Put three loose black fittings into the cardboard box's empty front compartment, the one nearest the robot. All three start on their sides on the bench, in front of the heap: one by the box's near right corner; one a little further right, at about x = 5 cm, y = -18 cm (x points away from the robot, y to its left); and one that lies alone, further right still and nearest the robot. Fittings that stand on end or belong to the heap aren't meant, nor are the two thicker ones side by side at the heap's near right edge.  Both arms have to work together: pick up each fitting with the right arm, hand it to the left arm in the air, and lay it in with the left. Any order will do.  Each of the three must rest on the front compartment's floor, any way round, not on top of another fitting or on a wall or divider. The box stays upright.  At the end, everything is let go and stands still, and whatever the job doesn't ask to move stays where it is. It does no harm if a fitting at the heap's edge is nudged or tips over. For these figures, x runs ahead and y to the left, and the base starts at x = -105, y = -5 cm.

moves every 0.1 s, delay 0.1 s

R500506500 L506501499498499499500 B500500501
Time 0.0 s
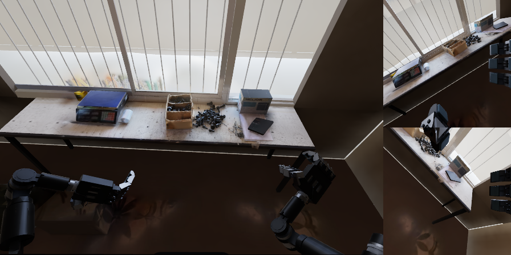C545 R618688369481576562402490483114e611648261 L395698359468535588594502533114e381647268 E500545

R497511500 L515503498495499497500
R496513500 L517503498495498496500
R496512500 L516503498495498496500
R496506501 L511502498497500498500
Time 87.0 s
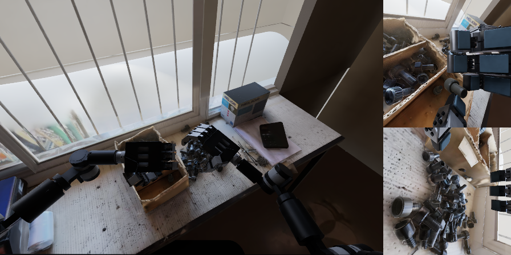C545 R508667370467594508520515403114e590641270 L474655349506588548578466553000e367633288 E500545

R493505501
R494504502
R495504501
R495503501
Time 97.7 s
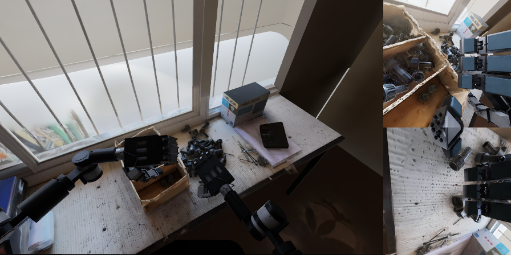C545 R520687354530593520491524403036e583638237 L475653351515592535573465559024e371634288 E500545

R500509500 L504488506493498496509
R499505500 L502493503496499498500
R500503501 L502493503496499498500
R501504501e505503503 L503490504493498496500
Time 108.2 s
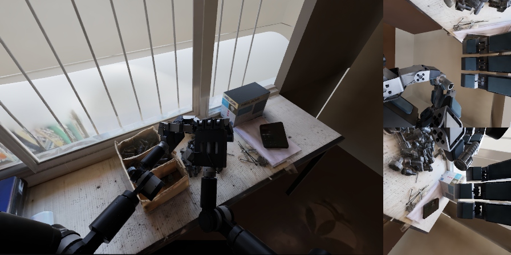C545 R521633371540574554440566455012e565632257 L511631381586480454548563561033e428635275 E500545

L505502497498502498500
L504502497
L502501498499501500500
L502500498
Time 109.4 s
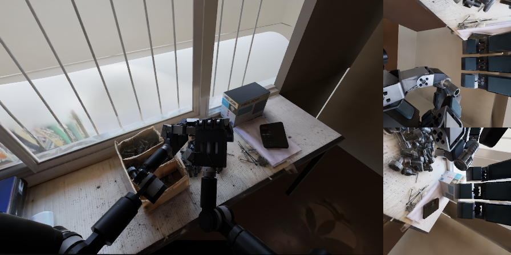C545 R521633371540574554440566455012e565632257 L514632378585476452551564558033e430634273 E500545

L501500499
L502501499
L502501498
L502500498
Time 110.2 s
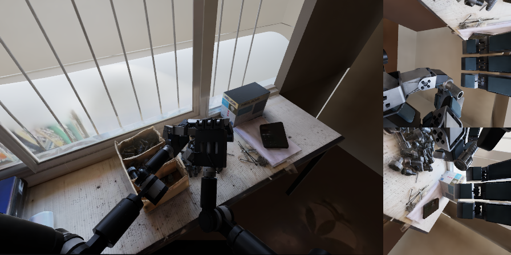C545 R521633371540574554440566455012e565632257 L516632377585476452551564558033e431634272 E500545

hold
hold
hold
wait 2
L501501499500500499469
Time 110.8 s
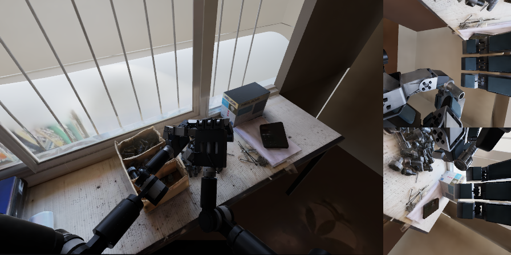C545 R521633371540574554440566455012e565632257 L516632377585476452551564558033e432633272 E500545

L502501499500500499469
L502500499
hold
hold
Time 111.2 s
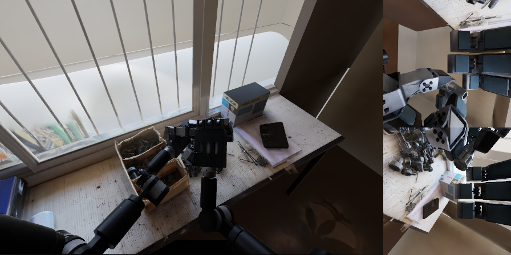C545 R521633371540574554440566455012e565632257 L517632376584476452551563558000e432633271 E500545

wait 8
R500500500500500500530
R500500500500500500530
R500500500500500500507
hold
hold
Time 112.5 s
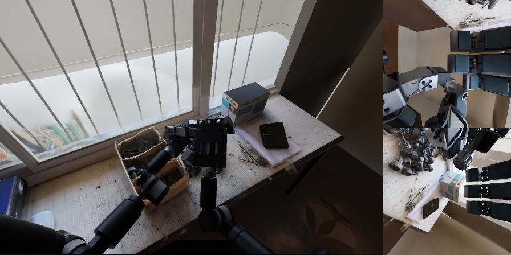C545 R521633371540574554440566455040e565632257 L517632376585477452551563559000e432633271 E500545

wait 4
L498500502
L496500504
R503501501 L493499507
R506501501 L491497509
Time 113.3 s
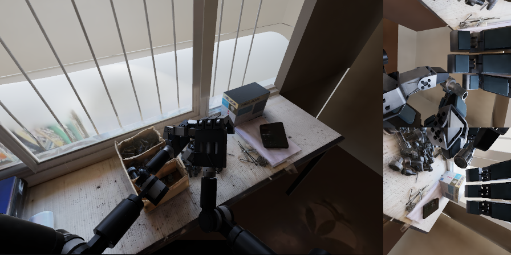C545 R521633371540574555440566455041e565632257 L516632377584476452551563558000e431633272 E500545

R510500500 L490497510
R514501501e515509499 L490498509
R515501501e516510500 L490498509
R514501501 L491497509501500501500
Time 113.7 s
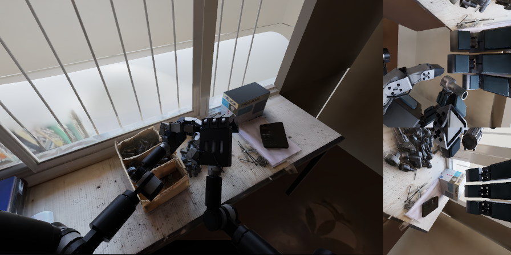C545 R526632372540573555440566455041e569635257 L512631381584476452551563558000e427635276 E500545

R508501500 L495499505
R508501500 L494498502504501502500
R512501501 L492495501507502504500
R508501501 L495497500504501503500
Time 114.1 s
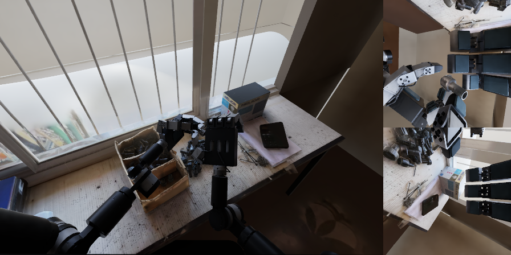C545 R530632372541573555440567455041e572637255 L509630383585480451550562560000e423636279 E500545

R508501501 L495497499505501503500
R512501500 L493495497509502504500
R508501500 L495497498506502503500
R508501501 L495496496508502504500
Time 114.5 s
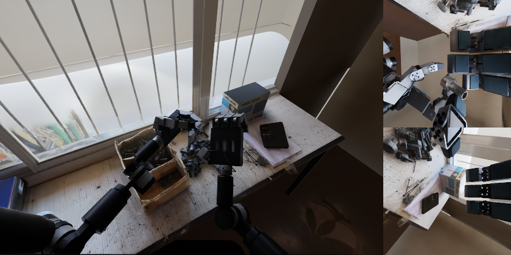C545 R534632372541573555440567455041e575638254 L506628382584488447549559564000e420636280 E500545

R512501501e513506500 L493494493513503507500
R508501500e510505501 L495496496507502504500
R507501500 L495497496508502504500
R512501501 L493494493513503507500
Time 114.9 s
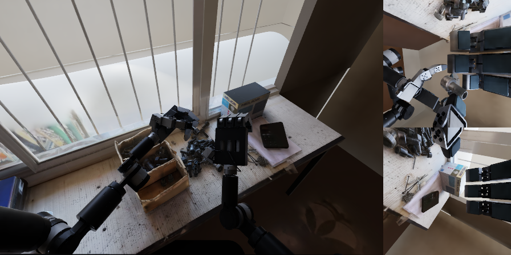C545 R538632373540573555440567455041e579640254 L504626380583502444547553571000e415637282 E500545

R508501501 L495495495508502504500
R507501500 L495496496508502504500
R509500500 L493494493512503507500
R506501500 L491494492514504508500
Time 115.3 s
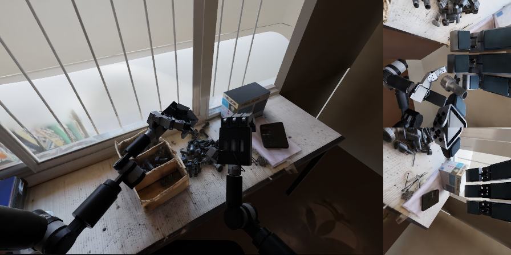C545 R542632373541573555440567455041e582640253 L501623377580517442546546576000e411638284 E500545

L491495492515504507500
L491497492515503507500
L491500492514503508500
L492500492514504508500
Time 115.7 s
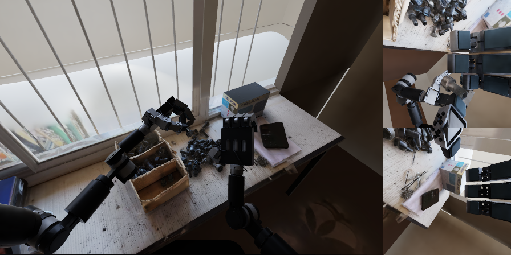C545 R543633373541573555440567455041e583641253 L498621374573539444545533583000e405638286 E500545

L492499492514504507500
L491501492515504507500
L491504492515504508500
L491505491515504508500
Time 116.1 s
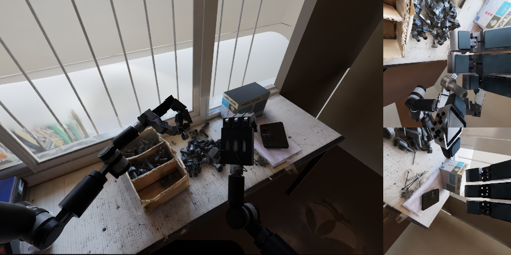C545 R543633373541573555440567455041e583641253 L494622370564559451547519586000e400637289 E500545

L491506491515503508500
L495504495508502504500
L495503496508502504500
L492506493513503507500
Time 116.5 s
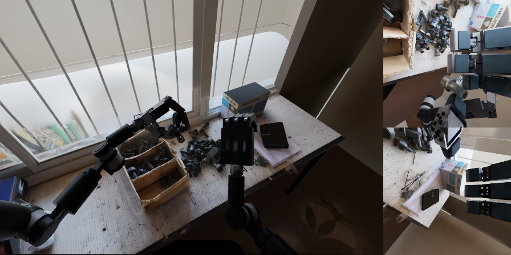C545 R543633373541573555440567455041e583641253 L491623367557571460550509586000e396637291 E500545

L495504495508502505500
L495504495508502504500
L493506493513503507500
L492508493513504507500
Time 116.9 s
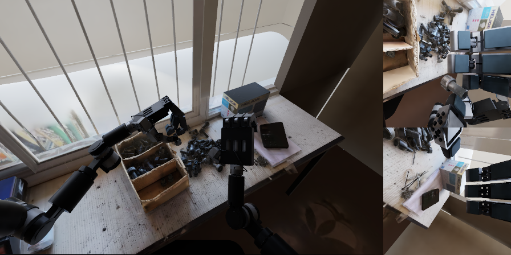C545 R543633373541573555440567455041e583641253 L489625365549583472552498585000e392636292 E500545

L493510493512503506500
L493509493511503506500
L493509493511503506500
L493510493511503506500
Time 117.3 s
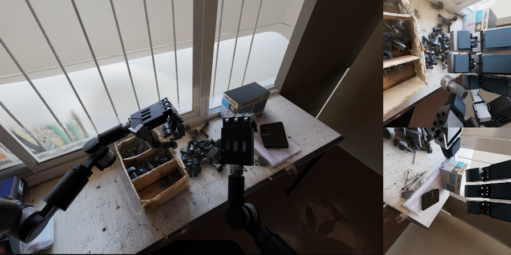C545 R543633373541573555440567455041e583641253 L485629362539591486557488581000e388636292 E500545

L494511493510503506500
L495512495509502505500
L495512495509502504500
L495512495509502504500
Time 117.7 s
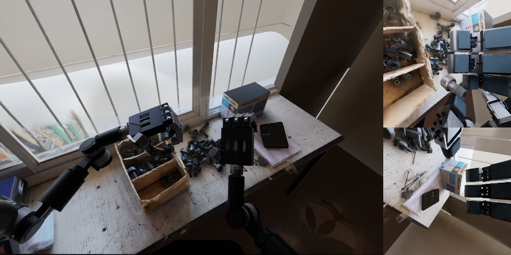C545 R543633373541573555440567455041e583641253 L483634359531595499561481577000e385636292 E500545

L495512495508502505500
L497507496504502503500
L497507497505502503500
L496511496508502504500
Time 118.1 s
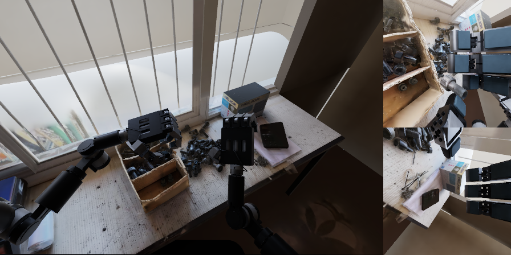C545 R543633373541573555440567455041e583641253 L481637358526596508564476573000e383636291 E500545

L495513495508502504500
L495512494508502504500
L497507497505501503500
L497507497504501503500
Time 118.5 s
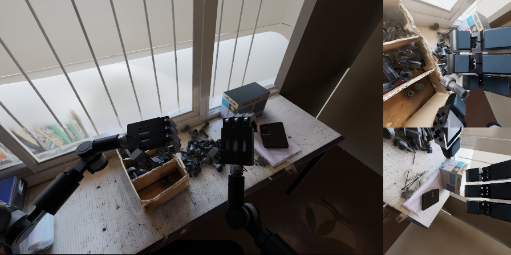C545 R543633373541573555440567455041e583641253 L479642356521596519568472568000e381636290 E500545

L496510496507502504500
L497508497505501503500
L497506497504501502500
L497508497505502503500
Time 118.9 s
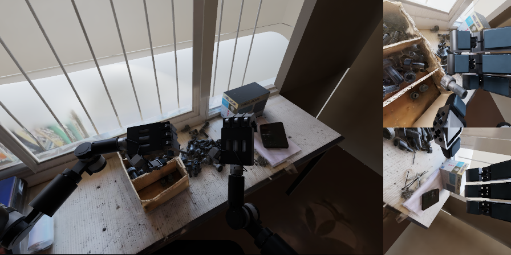C545 R543633373541573555440567455041e583641253 L478645354517595526570470565000e379636289 E500545

L497508496505501503500
L498505498503500501500
L498505498503501501500
L498505498504501502500
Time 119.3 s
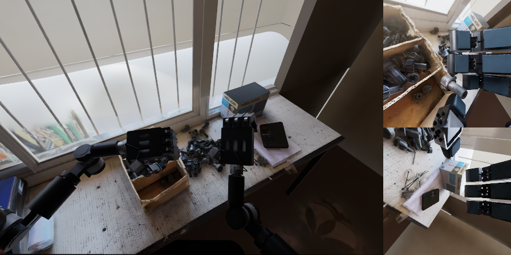C545 R543633373541573555440567455041e583641253 L477648353514594532572468561000e378636288 E500545

L498506497504501502500
Re504502503 L498506498504501502500
Re504502503 L498504498
L498503499502501502500
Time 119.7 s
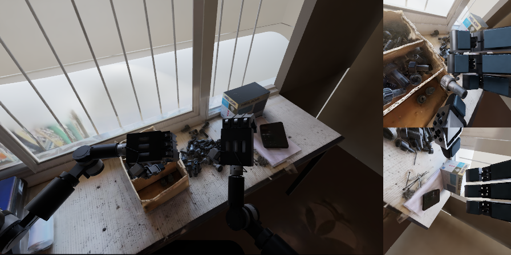C545 R543633373540574554440566455041e584641253 L476650353512592537574467559000e377636287 E500545

L498504499503501502500
L499505498
L499503498502500501500
L499503499503501501500
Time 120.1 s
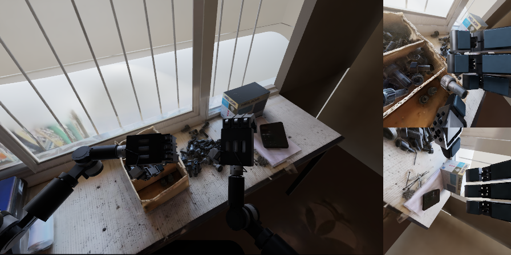C545 R543633373540574554440566455041e584641253 L476651352511591540575466557000e376636286 E500545

L499503499
L499503499501500501500
L499503500502500501500
L499502500
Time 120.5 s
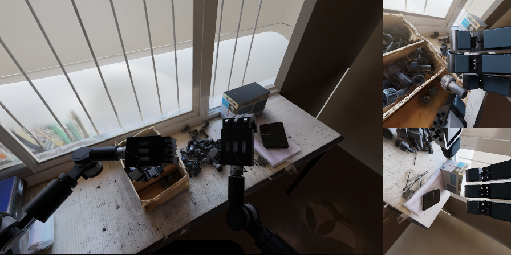C545 R543633373540574554440566455041e584641253 L475652351510590542576466555000e376637286 E500545

L499501499501500501500
L499502499
L499503499502501501500
L499503499
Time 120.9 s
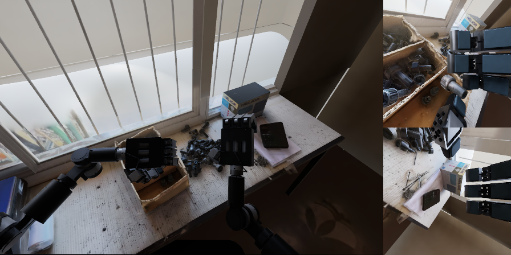C545 R543633373540574554440566455041e584641253 L475653351509590544576466555000e375637285 E500545

L499502499501500501500
L499502500502500501500
L499502500
L499502499501500501500
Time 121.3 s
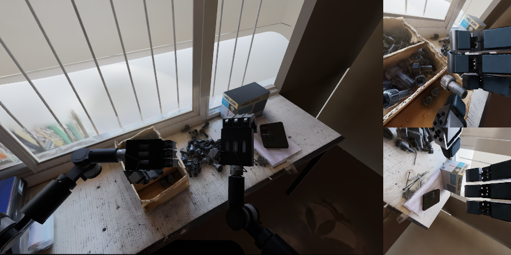C545 R543633373540574554440566455041e584641253 L475654351508588546577465553000e375637285 E500545

L499502499
hold
hold
hold
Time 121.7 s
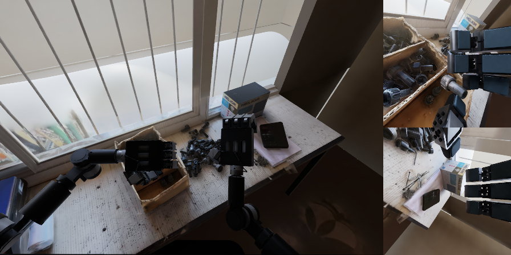C545 R543633373540574554440566455041e584641253 L474655350508588547578465553000e374637284 E500545

hold
L497504497497499501500
L494507493494498502500
L493508492493498502500
L492509492492498502500
L492509492492497502500
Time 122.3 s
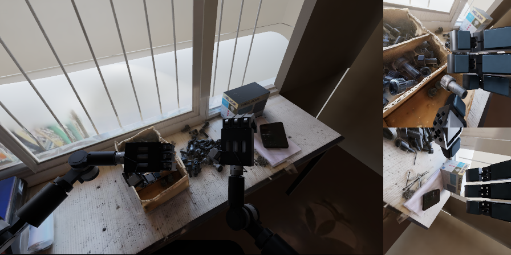C545 R543633373540574554440566455041e584641253 L472657348505591541577471556000e372636283 E500545

L493509493493497502500
L493509493493498502500
L493509493493498502500
L495510495495498501500
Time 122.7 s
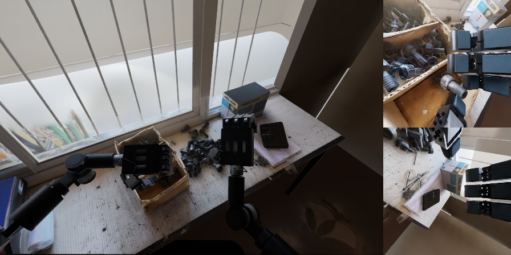C545 R543633373540574554440566455041e584641253 L469661344500596528576482563000e369636281 E500545

L497511497497499501500
L498507498
L499507499
L500510500
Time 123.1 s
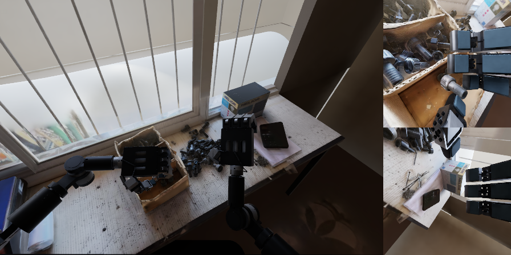C545 R543633373540574554440566455041e584641253 L468664343498597524575485564000e368636280 E500545

L500510500
L500508499
L500507500
L500507500
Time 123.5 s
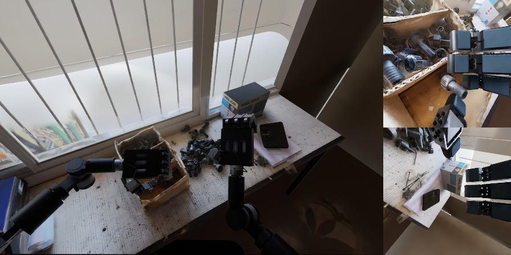C545 R543633373540574554440566455041e584641253 L467669343497597524575486565000e369637279 E500545

L500506499
L501506499
L500505500
L500504500
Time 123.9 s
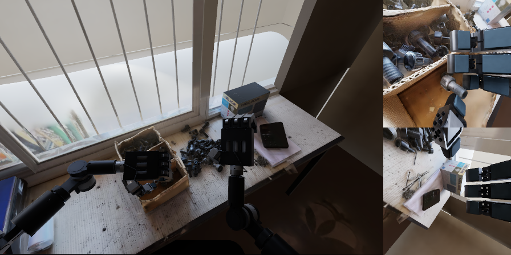C545 R543633373540574554440566455041e584641253 L467671343497597524575486565000e370637279 E500545

L500504500
L500504500
L500504500
L500503500
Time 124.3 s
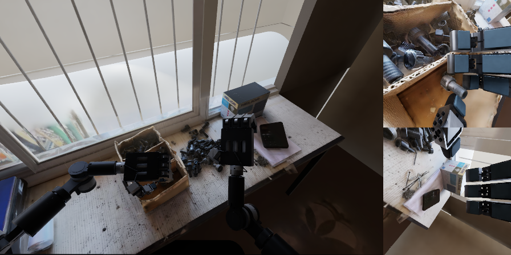C545 R543633373540574554440566455041e584641253 L467673343497597524575486565000e371638279 E500545

L501502500
L500502500
L500503499
L500503500
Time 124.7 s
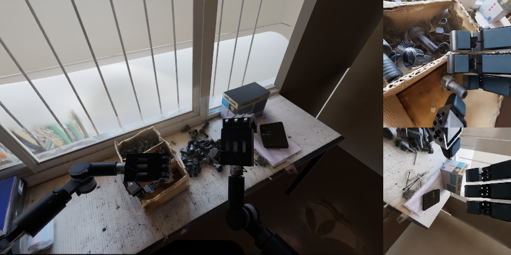C545 R543633373540574554440566455041e584641253 L467674343497597524575486565000e371638278 E500545

L500502500
L500502500
L500503500
L500503500
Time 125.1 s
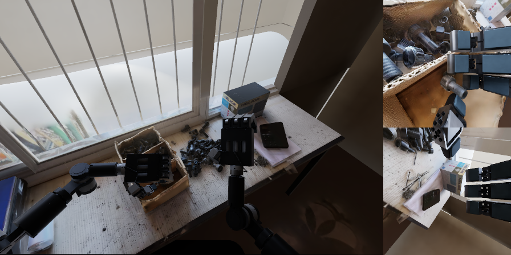C545 R543633373540574554440566455041e584641253 L467675343497597524575486565000e372638278 E500545

hold
L500501500
L500502500
L500503500
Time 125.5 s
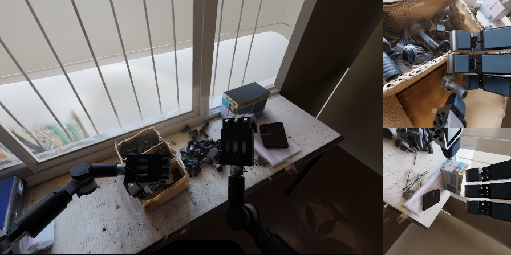C545 R543633373540574554440566455041e584641253 L467676343497597524575486565000e372638278 E500545

hold
hold
hold
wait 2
L500500500500500500523
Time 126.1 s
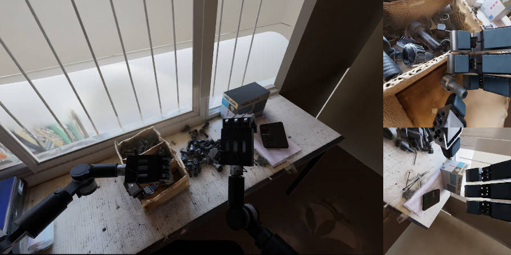C545 R543633373540574554440566455041e584641253 L467677343497597524575486565000e372638278 E500545

L500500500500500500523
L500501500500500500509
hold
hold
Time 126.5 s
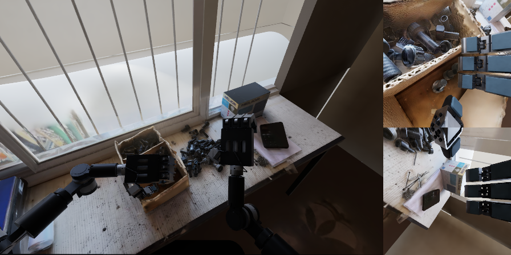C545 R543633373540574554440566455041e584641253 L467676343498597525575485564024e372638278 E500545

hold
hold
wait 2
L500494500
L500488500
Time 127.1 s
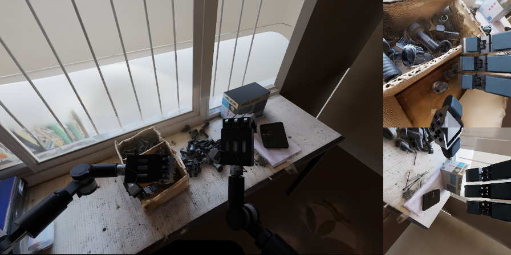C545 R543633373540574554440566455041e584641253 L467675343498597524575485565024e372638278 E500545

L501487500
L500487500
L500487500
L500487500
